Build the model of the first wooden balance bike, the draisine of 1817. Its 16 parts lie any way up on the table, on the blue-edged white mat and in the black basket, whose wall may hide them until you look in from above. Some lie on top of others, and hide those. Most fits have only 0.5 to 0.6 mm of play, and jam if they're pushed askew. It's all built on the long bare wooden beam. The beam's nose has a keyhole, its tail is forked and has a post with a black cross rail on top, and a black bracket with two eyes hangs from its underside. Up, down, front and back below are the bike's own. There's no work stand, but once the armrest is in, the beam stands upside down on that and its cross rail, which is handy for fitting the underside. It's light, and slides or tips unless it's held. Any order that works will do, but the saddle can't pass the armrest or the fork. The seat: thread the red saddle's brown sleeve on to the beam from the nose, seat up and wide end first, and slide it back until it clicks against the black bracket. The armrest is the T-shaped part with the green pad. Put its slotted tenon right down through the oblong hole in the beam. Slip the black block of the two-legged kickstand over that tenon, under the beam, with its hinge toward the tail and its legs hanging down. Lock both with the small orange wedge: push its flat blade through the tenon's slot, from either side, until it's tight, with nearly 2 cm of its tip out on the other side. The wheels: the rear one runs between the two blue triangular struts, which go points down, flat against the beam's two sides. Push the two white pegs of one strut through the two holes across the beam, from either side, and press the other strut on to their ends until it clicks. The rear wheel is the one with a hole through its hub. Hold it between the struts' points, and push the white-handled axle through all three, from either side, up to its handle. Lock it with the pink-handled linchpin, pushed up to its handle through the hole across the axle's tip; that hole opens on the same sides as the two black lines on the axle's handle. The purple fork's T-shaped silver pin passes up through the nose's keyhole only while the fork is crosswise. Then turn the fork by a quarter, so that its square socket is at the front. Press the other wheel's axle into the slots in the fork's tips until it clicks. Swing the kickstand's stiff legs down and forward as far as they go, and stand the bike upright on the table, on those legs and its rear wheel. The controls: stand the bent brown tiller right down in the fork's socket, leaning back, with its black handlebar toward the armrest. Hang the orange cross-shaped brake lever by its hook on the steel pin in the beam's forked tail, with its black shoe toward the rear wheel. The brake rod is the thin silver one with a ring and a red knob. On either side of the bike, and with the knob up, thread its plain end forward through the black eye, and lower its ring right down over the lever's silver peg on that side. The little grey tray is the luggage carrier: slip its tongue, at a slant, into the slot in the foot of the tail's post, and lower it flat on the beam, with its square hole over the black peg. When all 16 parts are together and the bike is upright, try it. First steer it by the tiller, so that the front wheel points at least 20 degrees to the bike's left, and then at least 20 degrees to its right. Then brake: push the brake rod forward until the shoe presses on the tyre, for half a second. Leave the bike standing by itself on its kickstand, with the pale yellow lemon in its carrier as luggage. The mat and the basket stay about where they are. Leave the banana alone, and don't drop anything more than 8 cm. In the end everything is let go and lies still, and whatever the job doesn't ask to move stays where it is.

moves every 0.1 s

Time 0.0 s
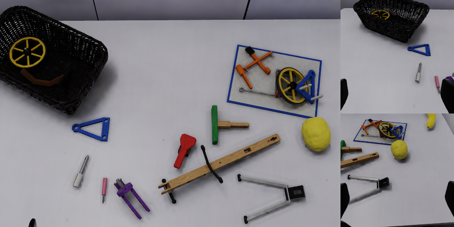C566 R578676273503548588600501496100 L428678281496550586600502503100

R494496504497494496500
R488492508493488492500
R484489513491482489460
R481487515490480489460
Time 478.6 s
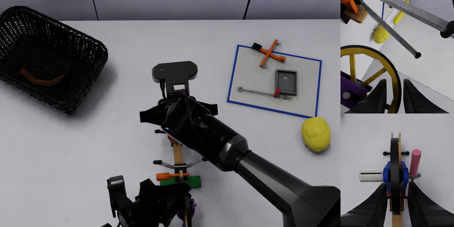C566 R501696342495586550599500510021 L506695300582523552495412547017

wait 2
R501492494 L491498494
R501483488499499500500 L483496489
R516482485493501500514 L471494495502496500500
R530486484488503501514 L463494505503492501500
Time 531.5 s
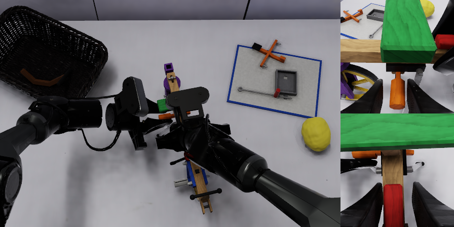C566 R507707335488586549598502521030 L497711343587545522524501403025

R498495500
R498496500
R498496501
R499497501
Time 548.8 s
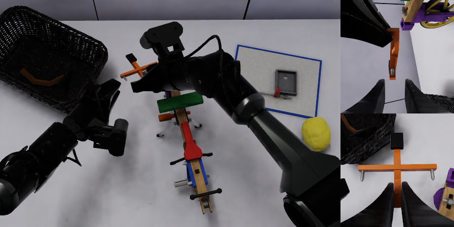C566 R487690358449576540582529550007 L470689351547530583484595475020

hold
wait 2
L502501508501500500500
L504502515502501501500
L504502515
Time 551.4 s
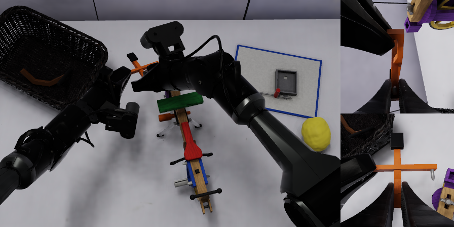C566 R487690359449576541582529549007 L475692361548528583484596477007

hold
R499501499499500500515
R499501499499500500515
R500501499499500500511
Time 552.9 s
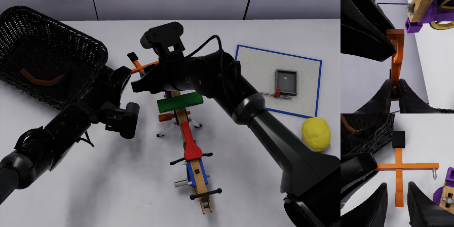C566 R487690358449576540582529549020 L475692361549528583483596477007

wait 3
R506493496
R513486492
R527486493498505498500
R539488497496509496500
R533494502496509496500
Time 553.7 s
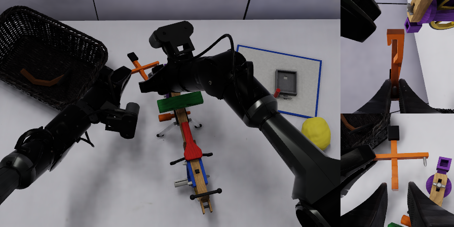C566 R493686356452578540584529545020 L475692361549528583483596477007

R536505508496512494500
R538514511495514493500
R536515511495514494500
R540515512495516493500
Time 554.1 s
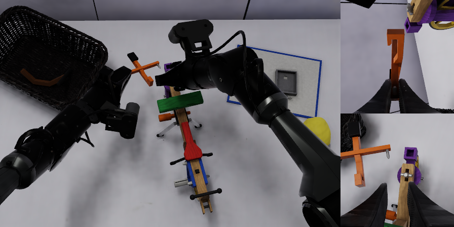C566 R502689358462582542591526532020 L475692361549528583483596477007

R543516513496517493500
R538515511496515493500
R541515511496516493500
R544515510496517493500
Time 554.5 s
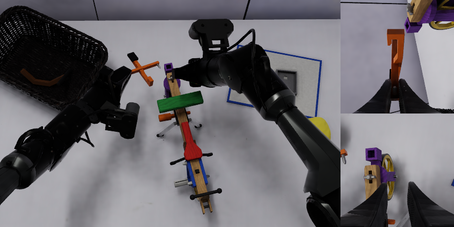C566 R513693361474586544596521515020 L475692361549528583483596477007

R540515509497515493500
R542518508497516493500 L507496495498500496493
R543519508498517493500 L514493490497501492493
R540519507498516493500 L517491488497501490493
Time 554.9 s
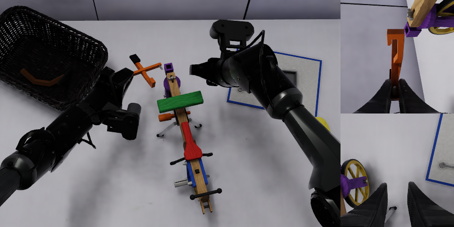C566 R525698363487589544599515498020 L477692359550529582487596474007

R541521507498516493500 L521487484496501488493
R542524507499516493500 L523484482496501485493
R543527506498516493500 L524483481495502484493
R544529506499516493500 L524483480494502483493
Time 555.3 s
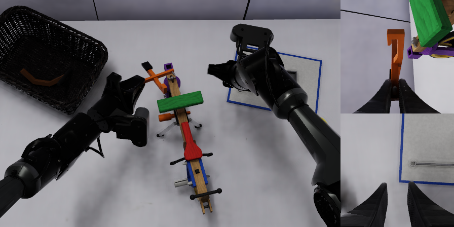C566 R537704364501590543598508481020 L484690354554528579499595468007

R544528505500516493500 L525482479494502483493
R544527504500515494500 L525481478494502483493
R544526502501515494500 L526480476493502482493
R545526501501515494500 L526480474491502481493
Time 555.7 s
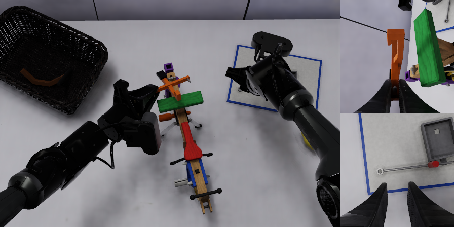C566 R549712364514590541594501465020 L491686347560525576514590459007

R536521501501512494500 L521482479493502484493
R532519500501510495500 L522483476492502483493
R529517499501509496500 L523483472490503481493
R522513499501506497500 L526481467487503479493
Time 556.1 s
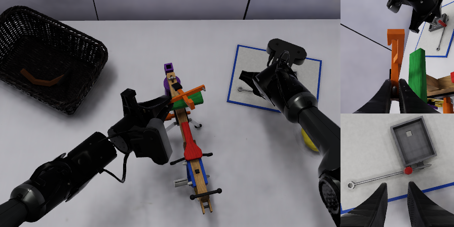C566 R558717364523589540589497455020 L499683339566524572528581448007

R514509499500503498500 L526478466486504477493
R507505500 L524478465486504477493
R505504500 L522480465485504478493
R505504500 L521479464485504479493
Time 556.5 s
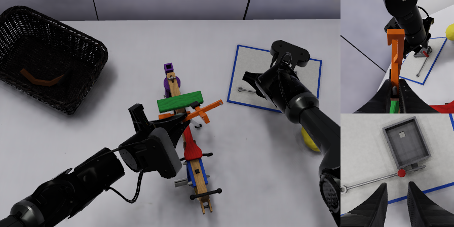C566 R560718364524589539588496453020 L506678327573521565541563434007

R505503500 L521478464485504479493
R504503500 L518479464484504479493
R503502500 L516481464483504480493
R502501500 L515482464483505480493
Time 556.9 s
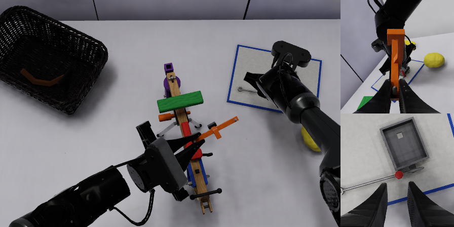C566 R561718364525589539588496453020 L512673316579518559549540422007

L514481464483505481493
L512482464482505481493
L511481465482505481493
L509482465481505482493
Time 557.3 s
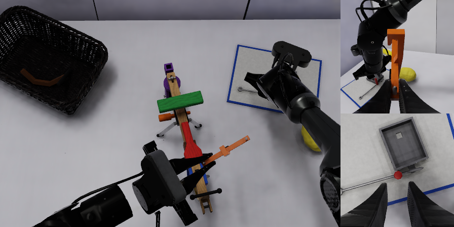C566 R561719364525589539588496453020 L516669303585515550549510414007

L508482465481506482493
L506482465481506483493
L505483465481506484493
L505496468483506488493
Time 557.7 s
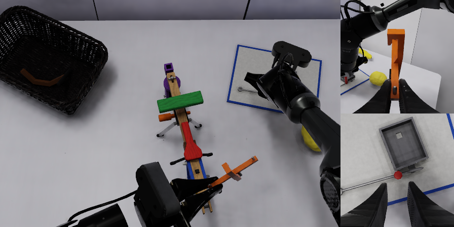C566 R561719364525589539588496453020 L518666293589512543545487412007

L505509471485507493493
L503525480492506500493
L502532488499505506493
L503539492504505510493
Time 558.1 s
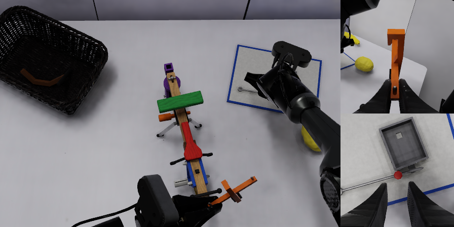C566 R561719364525589539588496453020 L518675288591518538541477412007

L503527494505504507493
L501527494506505507493
L499529494506505508493
L498536493506506510493
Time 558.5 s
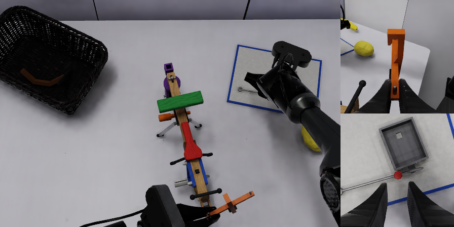C566 R561719364525589539588496453020 L518687286590527534539485409007

L498526494505505507493
L497526493505506507493
L495529491505507508493
L494535489505508509493
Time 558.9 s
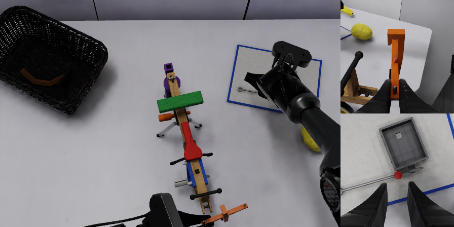C566 R561719364525589539588496453020 L516698284589536530535492407007

L496526491505506507493
L495522491504506505493
L495518492503505504493
L495519491503506504493
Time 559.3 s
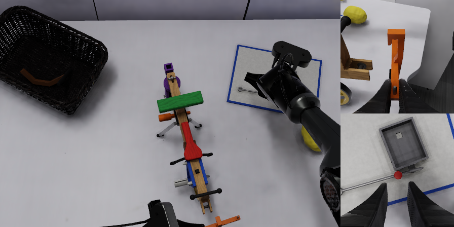C566 R561719364525589539588496453020 L513707281587542526530497405007

L495517492503505504493
L496513493503505503493
L498506495502503501493
L499502499502503500493
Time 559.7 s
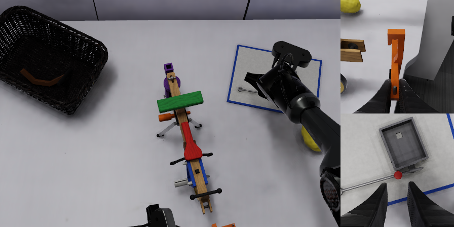C566 R561719364525589539588496453020 L512712280586546524527499404007

L499500503
L498499506
L499499506
L500498506501502499493
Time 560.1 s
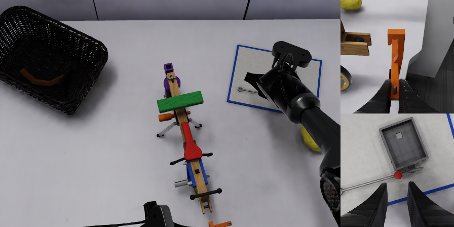C566 R561719364525589539588496453020 L510713282585547523526500403007

L501497506
L502496504
L503496502
L503496501
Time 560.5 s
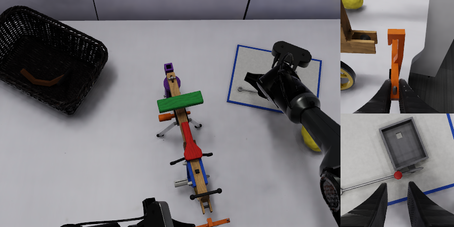C566 R561719364525589539588496453020 L510713283585547522526500403007

L503495501
L503495501
L504496501
L503496501
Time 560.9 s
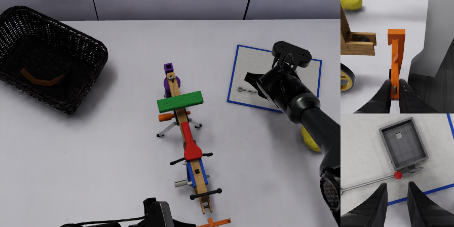C566 R561719364525589539588496453020 L510713283586547522525500403007

L502497500
L501498500
hold
hold
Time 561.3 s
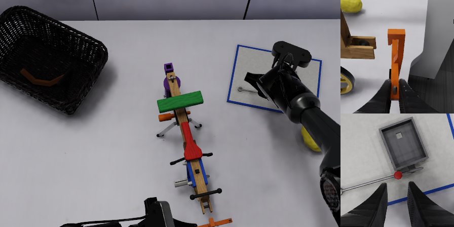C566 R561719364525589539588496453020 L510712283586546522525500403007

hold
hold
L499500504
L498500509498500499493
L497500512
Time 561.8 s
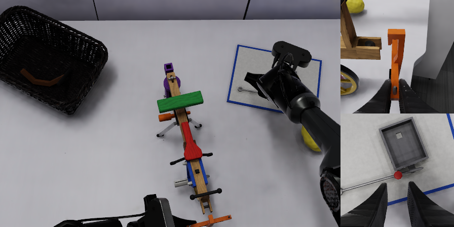C566 R561719364525589539588496453020 L510712285586546522525500403007

L497500510
L498500506
L498500506
L498500507
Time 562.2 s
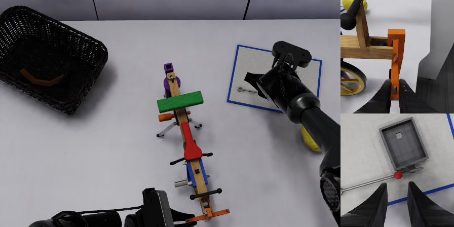C566 R561719364525589539588496453020 L509712288587545521524499403007

L498500506
L498500506
L498501506
L499501505
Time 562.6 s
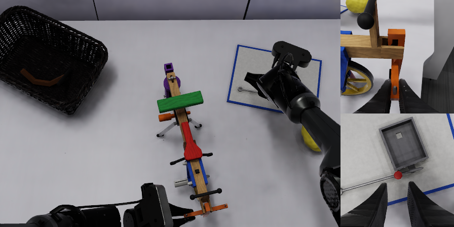C566 R561719364525589539588496453020 L509713290587545521525499403007

L499500502
hold
hold
hold
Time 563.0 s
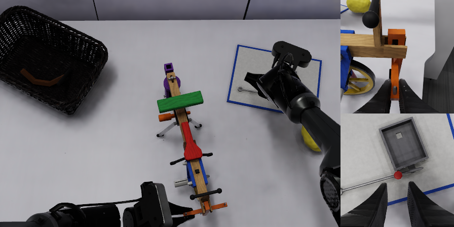C566 R561719364525589539588496453020 L508713291586545521525499403007

hold
L500502500
L500504501499501499493
L500505501
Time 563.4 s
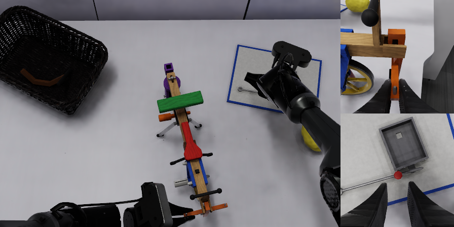C566 R561719364525589539588496453020 L509713291587545520524497403007

L500506501
L500505500
L500506500
L500504501
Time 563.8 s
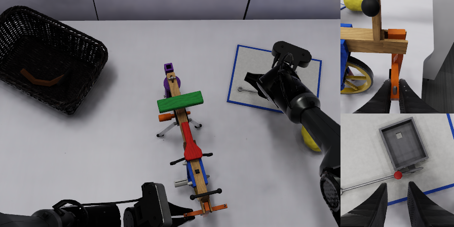C566 R561719364525589539588496453020 L509715291587545519523497403008

L499503501
L499503501
L499503501
L499502501
L499502501
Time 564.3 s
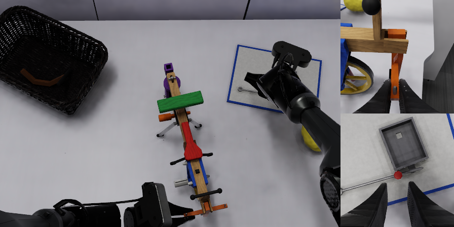C566 R561719364525589539588496453020 L509715291588544520523497403008

L499502501
L499502500
hold
hold
